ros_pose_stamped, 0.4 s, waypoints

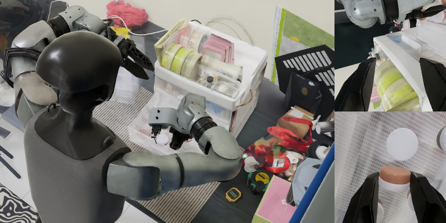R 248 -48 95, -11 22 -97, 90 44 0, 29. L 284 67 260, 10 -91 -41, 3 42 -91, 46. Camera -275 -425 1093, 47 37 -80, 61 -79 0
right_pose: {position: {x: 0.2480, y: -0.0480, z: 0.0947}, orientation: {x: -0.525, y: -0.842, z: -0.065, w: 0.107}}
right_gripper: {position: 0.0294}
left_pose: {position: {x: 0.2835, y: 0.0672, z: 0.2599}, orientation: {x: -0.013, y: 0.840, z: -0.540, w: 0.051}}
left_gripper: {position: 0.0458}

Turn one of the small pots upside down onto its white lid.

right_pose: {position: {x: 0.2503, y: -0.0462, z: 0.1568}, orientation: {x: -0.547, y: -0.817, z: -0.105, w: 0.148}}
right_gripper: {position: 0.0177}
left_pose: {position: {x: 0.2835, y: 0.0672, z: 0.2598}, orientation: {x: -0.013, y: 0.840, z: -0.540, w: 0.051}}
left_gripper: {position: 0.0462}
